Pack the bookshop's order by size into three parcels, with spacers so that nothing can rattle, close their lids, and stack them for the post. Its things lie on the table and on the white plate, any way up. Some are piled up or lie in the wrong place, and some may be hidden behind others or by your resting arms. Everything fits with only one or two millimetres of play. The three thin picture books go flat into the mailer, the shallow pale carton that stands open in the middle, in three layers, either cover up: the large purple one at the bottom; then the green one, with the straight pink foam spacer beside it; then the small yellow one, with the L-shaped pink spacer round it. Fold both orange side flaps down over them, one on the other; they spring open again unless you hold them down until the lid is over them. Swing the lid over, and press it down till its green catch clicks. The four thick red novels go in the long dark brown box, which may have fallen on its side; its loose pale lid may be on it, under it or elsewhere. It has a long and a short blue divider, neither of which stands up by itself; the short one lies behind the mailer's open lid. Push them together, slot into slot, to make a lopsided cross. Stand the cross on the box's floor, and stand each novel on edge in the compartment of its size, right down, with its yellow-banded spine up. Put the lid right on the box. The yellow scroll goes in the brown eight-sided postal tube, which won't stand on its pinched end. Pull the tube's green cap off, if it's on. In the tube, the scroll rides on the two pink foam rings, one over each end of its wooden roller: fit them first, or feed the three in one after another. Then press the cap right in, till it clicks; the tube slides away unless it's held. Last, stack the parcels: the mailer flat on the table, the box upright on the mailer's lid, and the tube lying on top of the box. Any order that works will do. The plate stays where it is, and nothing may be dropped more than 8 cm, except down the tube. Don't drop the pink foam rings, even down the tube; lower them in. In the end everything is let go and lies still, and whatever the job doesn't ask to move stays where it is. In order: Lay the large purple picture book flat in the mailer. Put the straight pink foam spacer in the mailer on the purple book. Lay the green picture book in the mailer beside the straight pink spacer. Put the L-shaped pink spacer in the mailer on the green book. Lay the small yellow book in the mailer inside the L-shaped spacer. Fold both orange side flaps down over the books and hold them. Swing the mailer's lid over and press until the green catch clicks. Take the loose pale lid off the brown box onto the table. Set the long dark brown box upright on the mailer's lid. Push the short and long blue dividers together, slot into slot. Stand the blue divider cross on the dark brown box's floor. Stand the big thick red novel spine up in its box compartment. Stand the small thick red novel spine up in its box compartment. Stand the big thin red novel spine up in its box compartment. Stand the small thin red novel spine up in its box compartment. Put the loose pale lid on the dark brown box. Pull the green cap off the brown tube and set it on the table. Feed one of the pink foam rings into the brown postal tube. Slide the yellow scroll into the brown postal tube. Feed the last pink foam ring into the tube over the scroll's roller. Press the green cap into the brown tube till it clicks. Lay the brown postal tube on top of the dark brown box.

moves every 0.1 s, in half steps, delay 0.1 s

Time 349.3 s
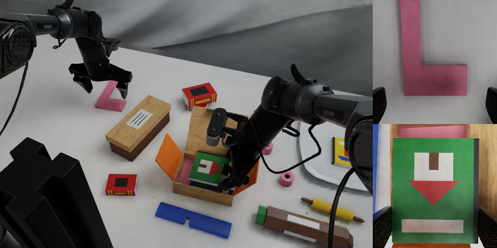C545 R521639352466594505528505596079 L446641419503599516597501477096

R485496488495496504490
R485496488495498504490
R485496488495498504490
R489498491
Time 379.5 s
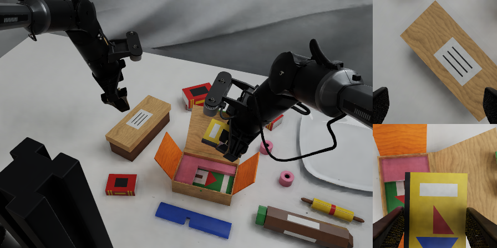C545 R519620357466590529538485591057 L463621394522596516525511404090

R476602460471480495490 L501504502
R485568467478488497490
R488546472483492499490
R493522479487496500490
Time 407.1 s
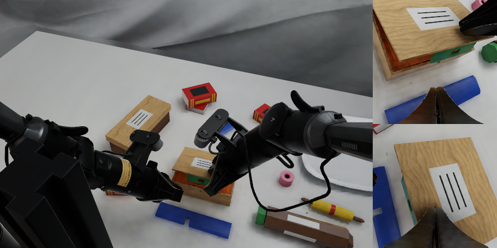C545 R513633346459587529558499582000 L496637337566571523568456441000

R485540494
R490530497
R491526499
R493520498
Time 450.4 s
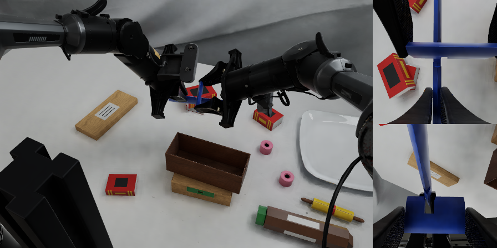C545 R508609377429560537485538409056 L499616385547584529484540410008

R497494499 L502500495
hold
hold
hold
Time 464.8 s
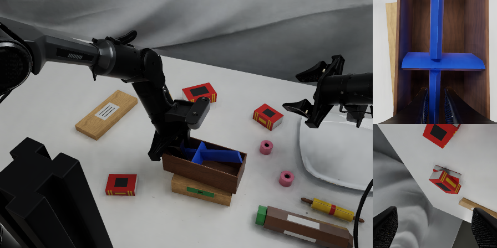C545 R559613385446558561456542421071 L501636358536591481460497408016

L510480505502498493500
L510482505502498493500
L508486504
L506492504
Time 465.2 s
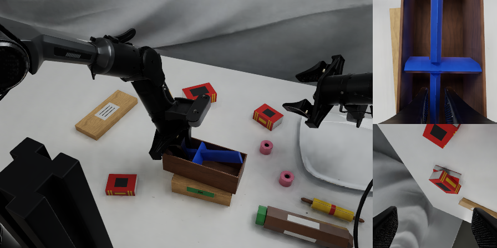C545 R559613385446558561456542421071 L501634358538591482462498408016

L503496503
hold
hold
hold
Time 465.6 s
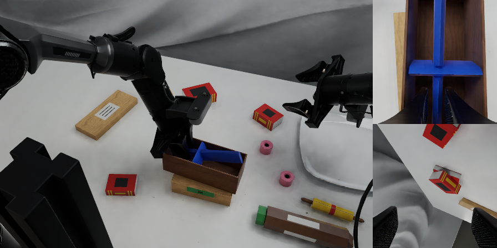C545 R559613385446558561456542421071 L502633359539590482462498408016

L498496501493500486500
L498492501488500470500
L496494499490500476484
L496498499494500487484
L497500497497500497493
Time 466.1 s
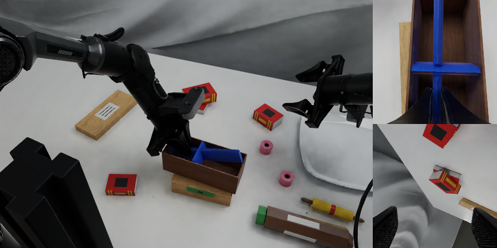C545 R559613385446558561456542421071 L502632359550584479462499408008

L497502497497500499493
L496502495498500501493
L496504495
L495504498
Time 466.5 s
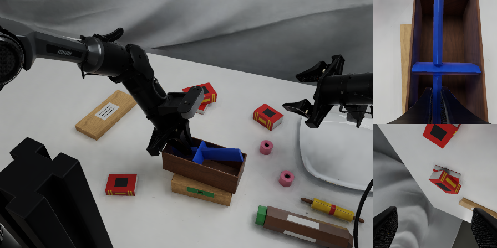C545 R559613385446558561456542421071 L502632359551584478462499408008

L497502497
L497502499
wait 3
L502494499506500504493
L506488498511500509493
L506478498515500518493
L506470498514502523493
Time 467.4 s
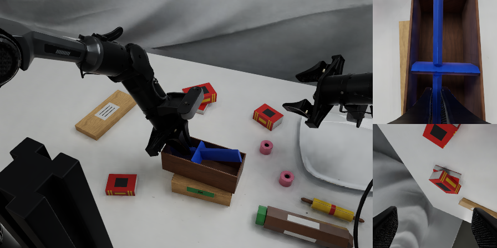C545 R559613385446558561456542421071 L502632359548586480462500407008

L506464500515502525493
L502464499513502527493
L501464497514500529493
L500464500514500529493
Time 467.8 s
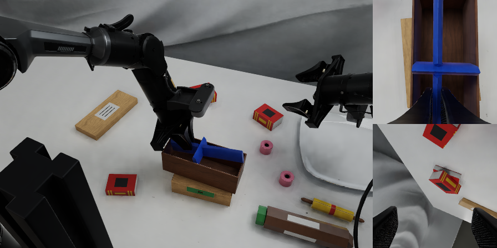C545 R559613385446558561456542421071 L502627359535593487461501408008

L500474500509500520493
L500484500506500511493
L502494499
L504496501
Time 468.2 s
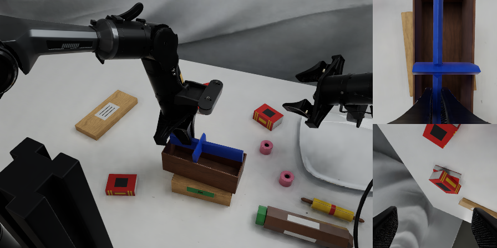C545 R559613385446558561456542421071 L502623359526596491461501408008

L506496500
L506496498
L506496498
L504498499
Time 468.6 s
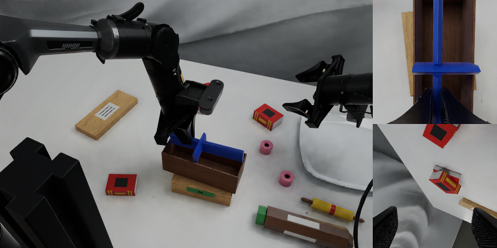C545 R559613385446558561456542421071 L502623359525596491461502408008

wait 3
L496500501
L494500502500498500493
L491500503
L489498504501496502493
L491498503
L492498503
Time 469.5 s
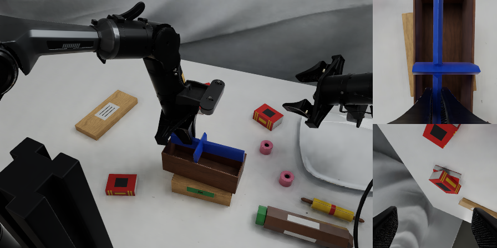C545 R559613385446558561456542421071 L502623359525597492461502408008

L494500500
L494498500
L494498500
L494498502
L496500499
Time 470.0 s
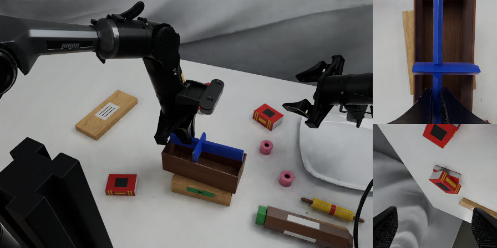C545 R559613385446558561456542421071 L502623359524597492462502408008

hold
hold
hold
hold
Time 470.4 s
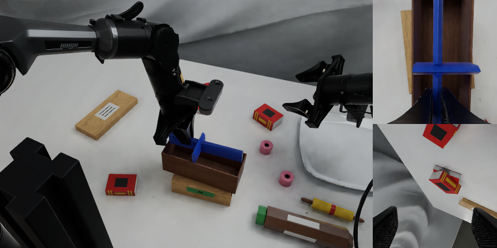C545 R559613385446558561456542421071 L501623359524597492462502408008

hold
L503506501501500502493
L504512499500502506493
L504520499503500508493
L506526500503500509493
L508534497503502508493
L508540497502502506493
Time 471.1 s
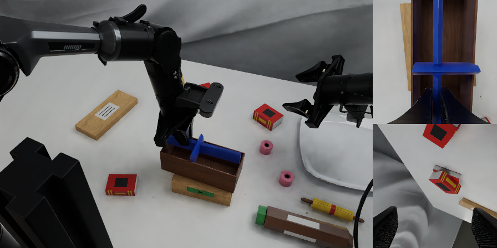C545 R559613385446558561456542421071 L501625359521598493463501407008

L509530497
L508530497
L508528499
L508530499
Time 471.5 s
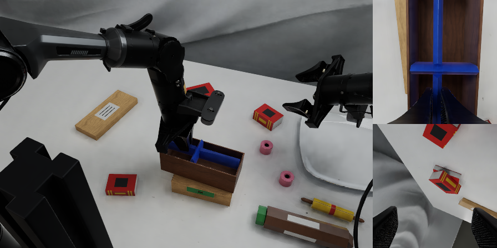C545 R559613385446558561456542421071 L501629359519598494463501407008

L510524499
L509522497
L509522497
L509526497
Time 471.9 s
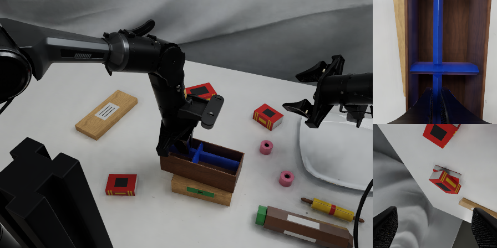C545 R559613385446558561456542421071 L501631359519598494463501407008

L509528497
L509522495
L509514495
L509510495
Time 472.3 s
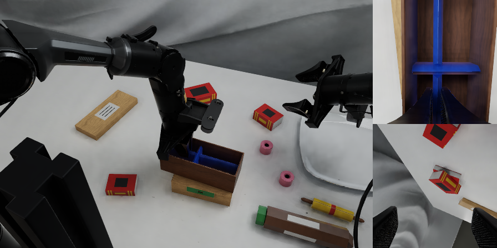C545 R559613385446558561456542421071 L501634359518598494464501407008

L509508495
L509508495
L509508495
L507508496
L505504496
L504502499
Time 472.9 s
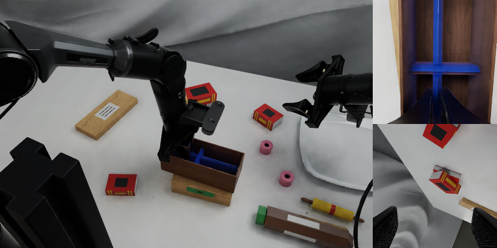C545 R559613385446558561456542421071 L501635359518598494463501407008

hold
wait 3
L502498499500500500514
L502498499501500502508
L503498501
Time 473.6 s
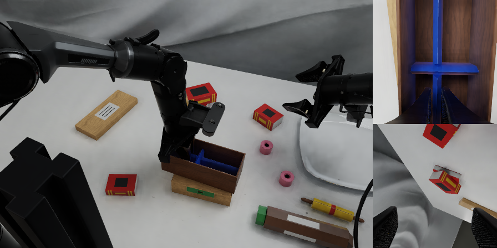C545 R559613385446558561456542421071 L502635359518598494462501407014

L501500502
L496502501
L494502500
L496502501
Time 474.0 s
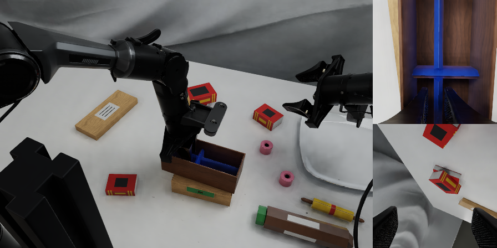C545 R559613385446558561456542421071 L502635359519598494462502408016

L496502501
hold
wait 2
R493506504504494492500 L498488501
R489514510506488485500 L498478501498500501500
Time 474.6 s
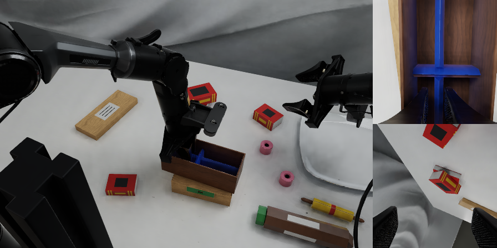C545 R559613385446558561456542421071 L502635359518598494462502408016

R476526517511476471506 L496456501
R465536522515466457506 L494438500
R458544525517458450507 L494424500
R458546527519456449505 L494418500
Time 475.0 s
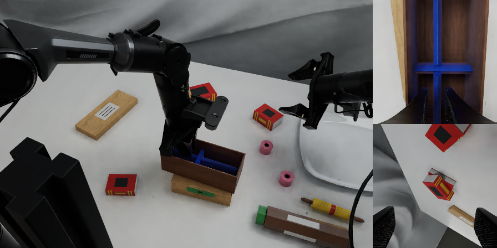C545 R556616387447563558474553419077 L502629359517598493461500408016

R461544528519456449507 L476414517502486489500
R463542527521456449500 L458412533505474477500
R461538528521456451506 L443412545506466468500
R462536530521454451500 L436414543507462464500
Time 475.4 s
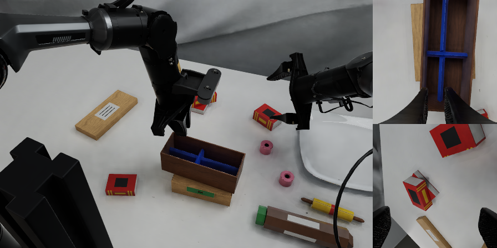C545 R550622390452571552510563423085 L498616362524597497469504405016

R460534531521454451506 L446428535510466467500
R460534531523454450500 L457438529511472471500
R458532531524454452506 L471456520507480478500
R458530533526454451500 L481468513505486484500
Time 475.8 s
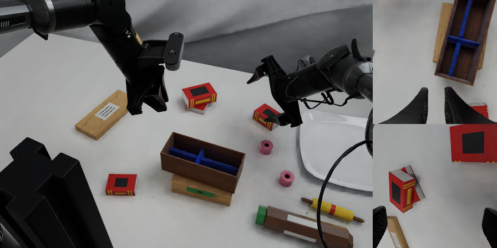C545 R544627395458577549546564438093 L488605367538592506488511401016

R457526534526452453506 L492482507505494490500
R455524534526452453500 L498490505504498492500
R452522533526452453500 L501494504504500494500
R450520534526454453500 L501494504
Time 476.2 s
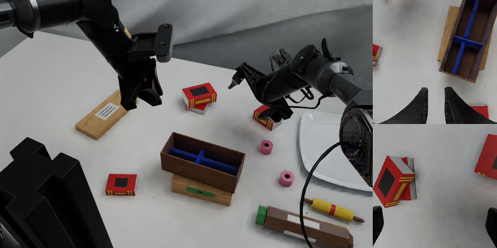C545 R537630399465580549574556463099 L486602368541591508493513401016

R448518535527452455500 L501492504
R446514533529452454500 L501492504
R446512533529452454500 L501494504
R443510532529452454500
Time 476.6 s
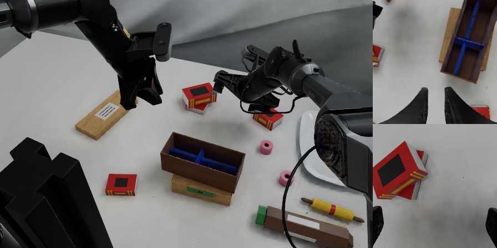C545 R529633403471581551592538492099 L487602368543590510493514401016

R441508531529452456500
R438506530529454456500
R443504526528460463500
R451502523525466468500
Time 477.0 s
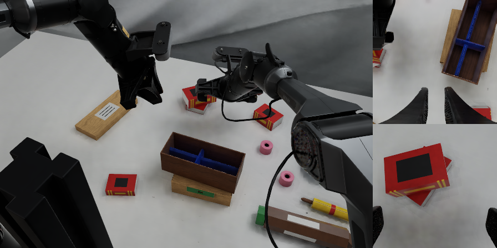C545 R520634407475579556596515521099 L487601368543590510493514401016

R464502519518476477500
R474500515514484485500
R485500511508490491500
R488500508505494496500
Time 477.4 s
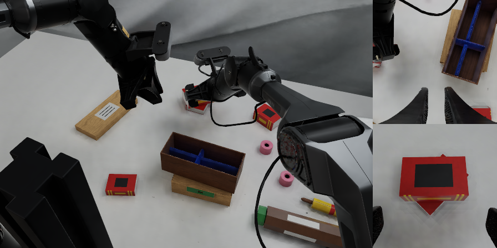C545 R514634409477577559594502535099 L487601369543590510493514401016

R492500507
R493502504
R493502504
R493502504
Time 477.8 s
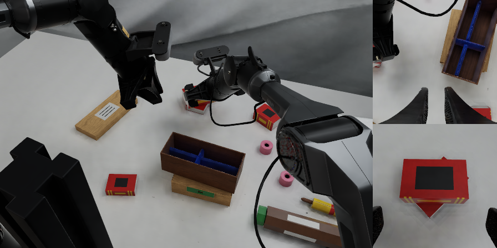C545 R514634409477577559593500537099 L487601369543590510493514401016

R495502504
R495500504
R497500503
R497498503
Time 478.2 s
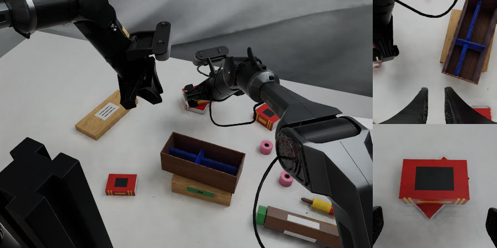C545 R514635410477577559593500537099 L487601369543590510493514401016

hold
hold
hold
hold
